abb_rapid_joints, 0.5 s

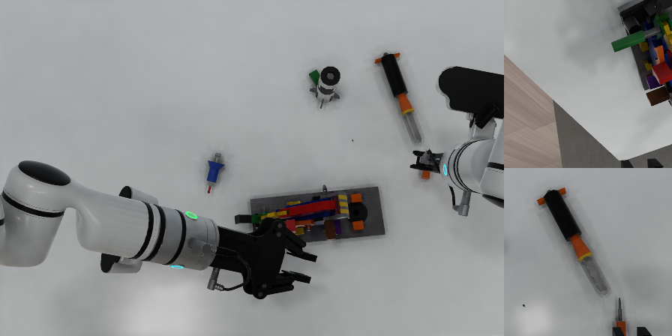R joints 52 86 -150 -84 52 63 82, 372 -213 57, 24 -7 -97, -25 -97 0, 17. L joints -74 -74 16 -86 -33 -37 -16, 231 -2 169, -17 -79 -60, 93 -33 18, 19. Camera 168 60 929, 24 -1 -97, -6 -100 0
T_ROB_R: MoveAbsJ [51.9,85.8,-149.7,-84.0,51.6,63.2,81.7], vmax, fine, tool0;
T_ROB_R: g_MoveTo 16.8;
T_ROB_L: MoveAbsJ [-73.8,-73.9,16.2,-86.2,-32.9,-36.8,-16.0], vmax, fine, tool0;
T_ROB_L: g_MoveTo 19.0;

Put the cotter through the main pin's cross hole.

T_ROB_R: MoveAbsJ [51.9,93.3,-150.9,-66.1,52.8,54.6,73.5], vmax, fine, tool0;
T_ROB_R: g_MoveTo 14.1;
T_ROB_L: g_MoveTo 18.8;
